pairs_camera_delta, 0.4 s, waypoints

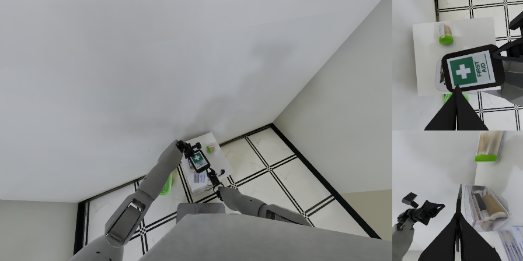R 87 290 936, -45 -75 49, -1 55 84, 5. L -25 181 925, 40 39 83, 28 81 -52, 0. Base. Camera 1074, 0 -54 -84

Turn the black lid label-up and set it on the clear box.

R: position x=+1 y=+0 z=+0 rotation rx=+0.0 ry=-0.1 rz=+0.1 grip=-5 | L: position x=+0 y=+0 z=+0 rotation rx=+0.1 ry=-0.2 rz=+0.1 | base forward=-2 left=+20 turn_left=-1.7
